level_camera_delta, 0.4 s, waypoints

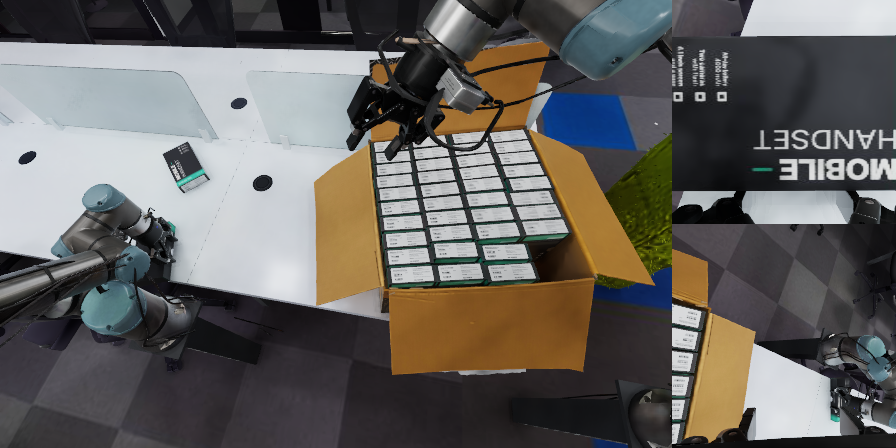R 19 375 343, -54 82 -17, -80 -57 -17, 71. L -616 859 411, 0 100 0, -17 0 99, 71. Camera 879, -8 87 49, 100 10 0

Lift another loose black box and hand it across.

R500500500500500500501 L468500494500500500501
